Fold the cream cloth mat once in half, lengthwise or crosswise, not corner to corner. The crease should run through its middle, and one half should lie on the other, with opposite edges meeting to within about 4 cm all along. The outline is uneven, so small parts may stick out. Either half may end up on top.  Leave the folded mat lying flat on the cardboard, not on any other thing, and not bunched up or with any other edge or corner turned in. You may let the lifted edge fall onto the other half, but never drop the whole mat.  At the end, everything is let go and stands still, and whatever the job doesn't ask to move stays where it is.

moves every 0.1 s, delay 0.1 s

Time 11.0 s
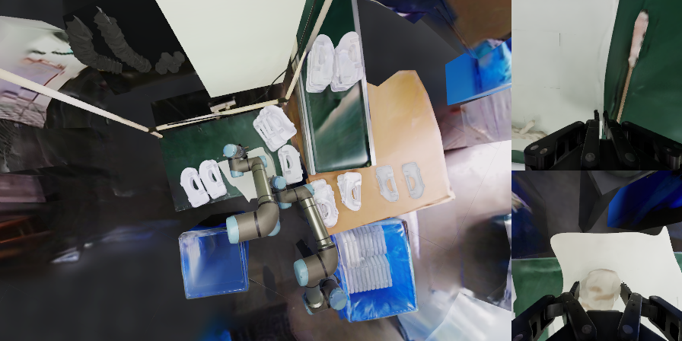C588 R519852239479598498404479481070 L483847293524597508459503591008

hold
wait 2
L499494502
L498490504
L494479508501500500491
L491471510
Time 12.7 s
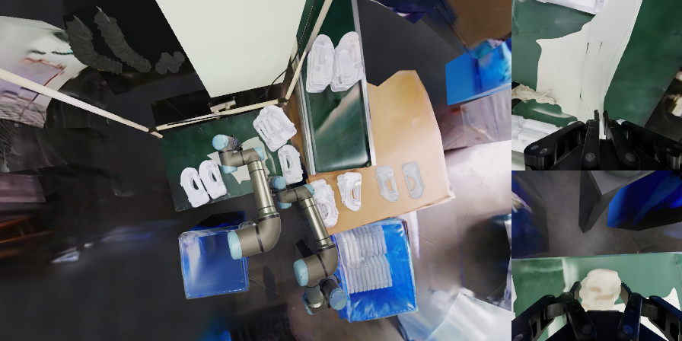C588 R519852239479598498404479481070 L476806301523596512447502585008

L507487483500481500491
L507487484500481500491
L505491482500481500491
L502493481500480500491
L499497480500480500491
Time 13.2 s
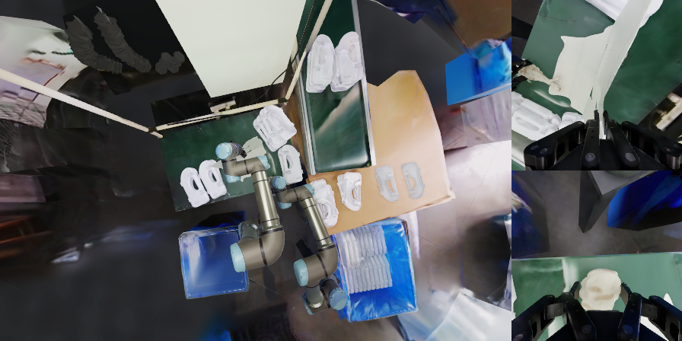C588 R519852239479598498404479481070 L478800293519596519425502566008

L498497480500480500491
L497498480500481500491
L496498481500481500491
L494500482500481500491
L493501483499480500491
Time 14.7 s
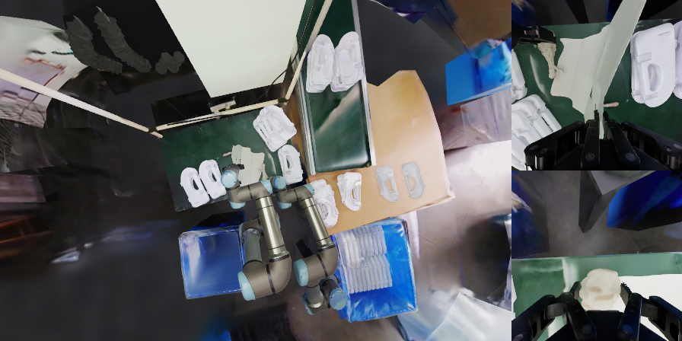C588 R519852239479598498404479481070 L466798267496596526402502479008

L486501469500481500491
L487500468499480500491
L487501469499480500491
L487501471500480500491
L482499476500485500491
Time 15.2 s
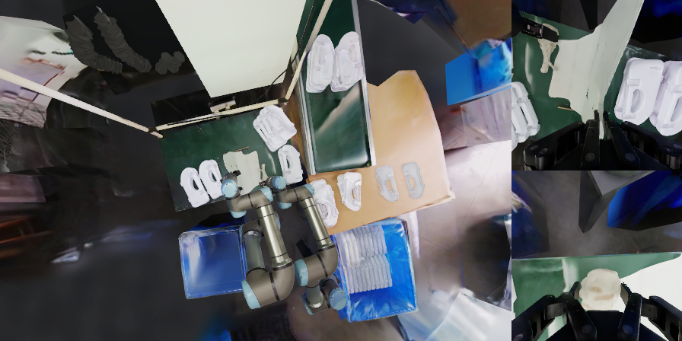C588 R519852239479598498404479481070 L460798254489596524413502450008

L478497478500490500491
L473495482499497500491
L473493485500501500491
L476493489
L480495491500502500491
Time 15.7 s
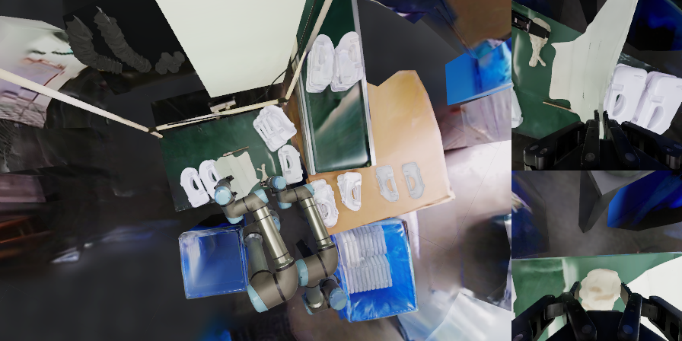C588 R519852239479598498404479481070 L450796246486596523419502442008

L487497495
L491498496
L496499498
L498500499
hold
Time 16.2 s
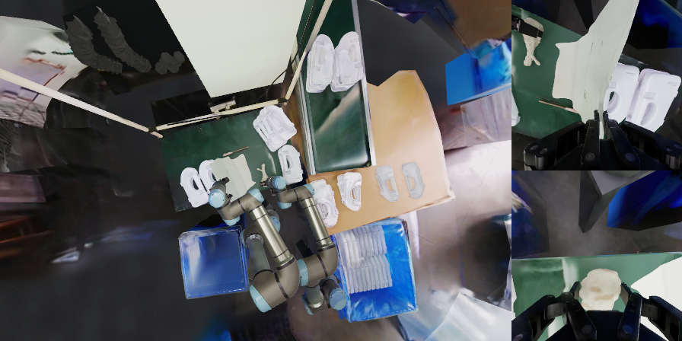C588 R519852239479598498404479481070 L445794244486596523418502443008

hold
R500501500501500500519 L500502500499501500491
R499503500501501500519 L501502500
R499503500501501500519 L502505501498502502491
R500501501500500500514 L503506501498502504491
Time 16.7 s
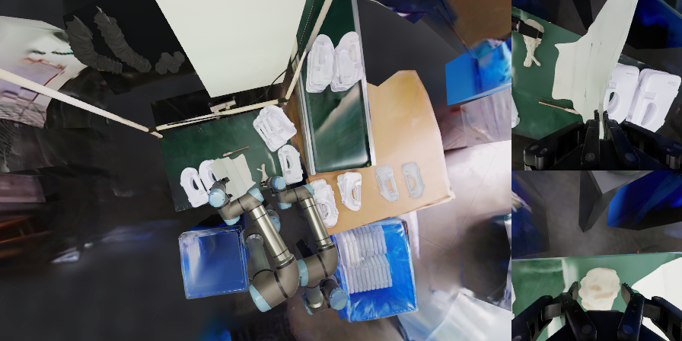C588 R519853239479598499404480481080 L445795244486597522417501444008

R502495500 L504510501497503505491
R503488500 L505511501497504506491
R509471500 L506515502496505507491
R514457502 L507516502496506508491
R530450499 L509518503495506510491
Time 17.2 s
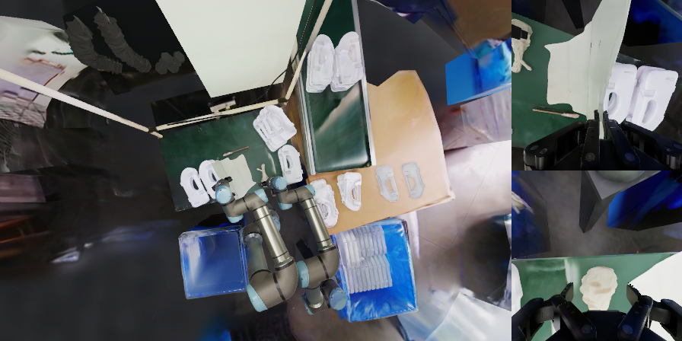C588 R520847239480598498404480481088 L447800244479596519414491449008

R542452496 L510517504494505511491
R556456490 L514516506493503514491
R559460488 L516513506493501515491
R562468481 L519513507493501518491
R563472477 L519512507492500518491
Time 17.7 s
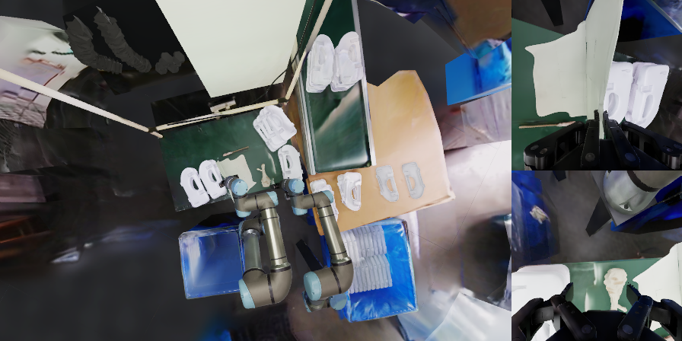C588 R541826235480598499404480481088 L453807247461591511416469456008

R565475472 L520512508492500519491
R565475473 L520511508492500518491
R565475473 L520513508492500518491
R565476473 L519513508492500518491
R565476472 L518514507492500519491
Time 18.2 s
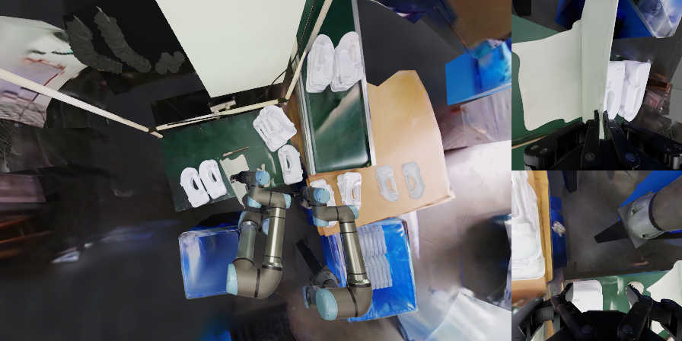C588 R570815223480598499404480481088 L462812250436577501429441461008

R565476471 L518514507492500519491
R561477473 L518515507492500519491
R557479475 L518515508492500518491
R546484481 L518514509492500518491
R538487484 L519514509492500519491
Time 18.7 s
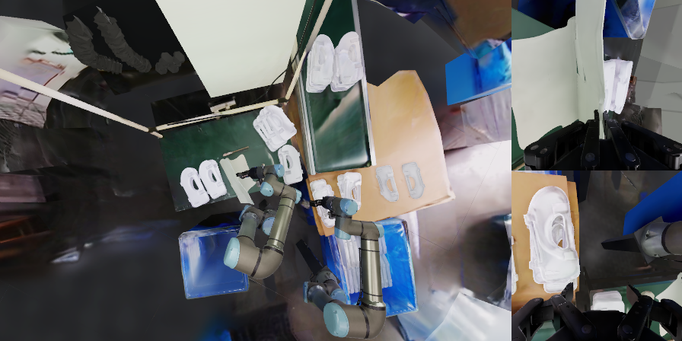C588 R597804211479598499404479481088 L470818254417555493449419470008

R524492490 L520514509492500519491
R517495492 L520515509492501518491
R507498497 L518514508493500516491
R504500498 L517513507494500515491
L513509506496500511491
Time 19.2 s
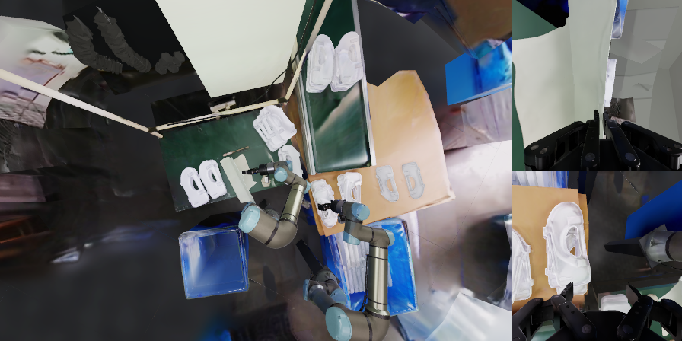C588 R606801207479598499404479481088 L478824257405528488474405481008

L511508504496500509491
L506505503498500505491
L505504502498500504491
L502501501
hold
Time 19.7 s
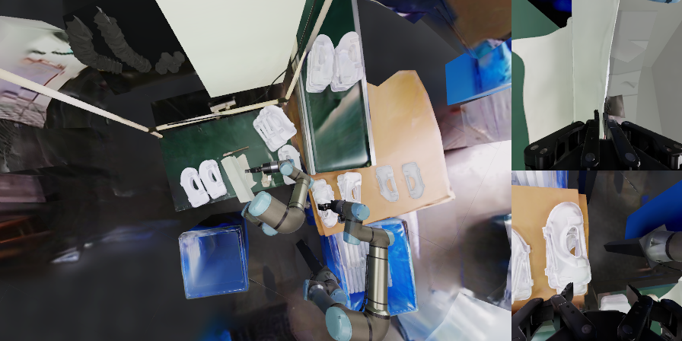C588 R606801207479598499404479481088 L482827259402517487485402485008

hold
hold
L502498500501500500535
L504496501501500499535
L510492504501500498535
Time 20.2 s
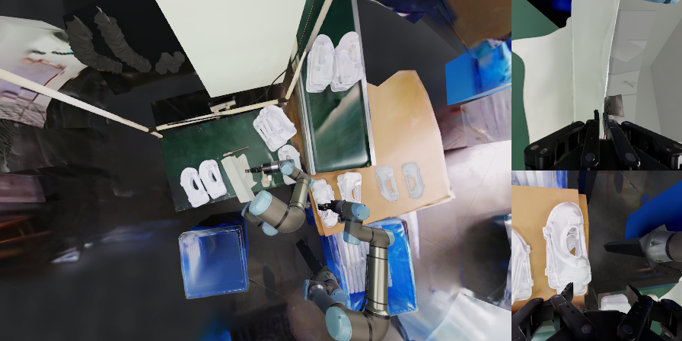C588 R606801207479598499404479481088 L483827259402517487485402485013

L515488507501500497525
L522483510502500496513
L526479511503500494500
L529472512504500491500
L529466512505500489500
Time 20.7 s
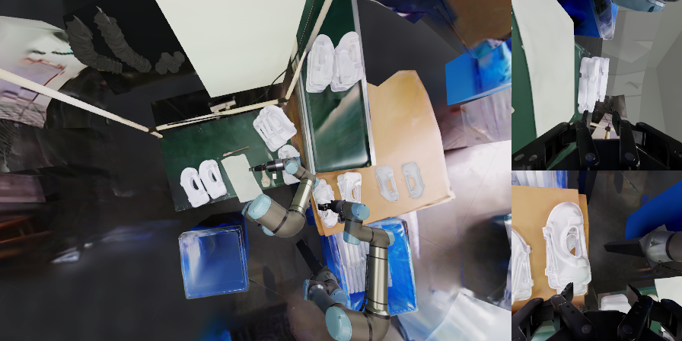C588 R606801207479598499404479481088 L491820263404523487479404482043

L525457511507500486500
L521453509508500483500
L517452507508500482500
L515456507507501483500
L512464506506500486500
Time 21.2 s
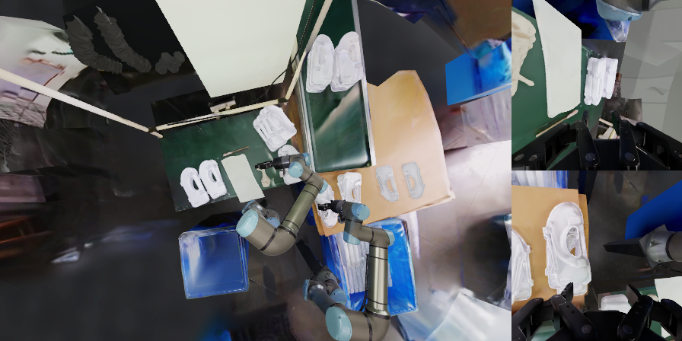C588 R606801207479598498404479481088 L502801267412547491457414472043

L510470504505500489500
L507481503503500493500
L504487502502500495500
L501494501
L500497500
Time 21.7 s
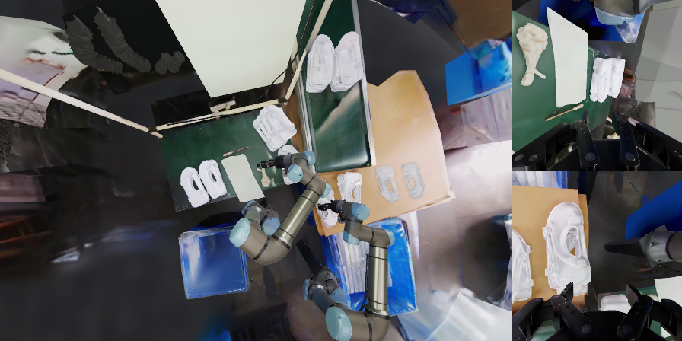C588 R606801207479598498404479481088 L506791269419559494446422468043

hold
hold
hold
hold
hold
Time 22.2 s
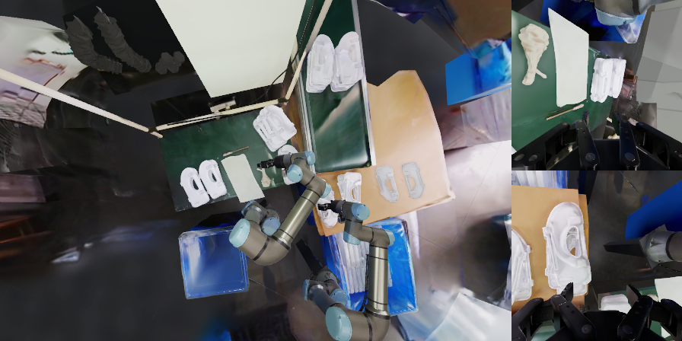C588 R606801207479598498404479481088 L506790269420559494445423467043

hold
hold
hold
hold
hold
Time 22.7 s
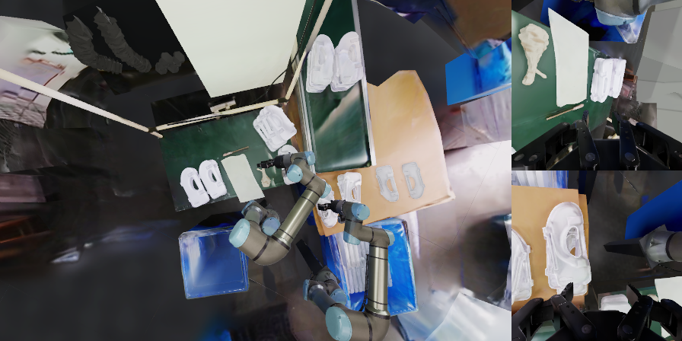C588 R606801207479598498404479481088 L505790269420559494445423467043

hold
hold
hold
hold
hold
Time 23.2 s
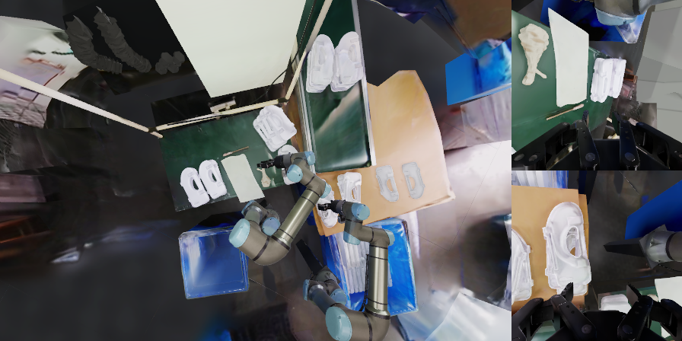C588 R606801207479598498404479481088 L505790269420559494445423467043

done
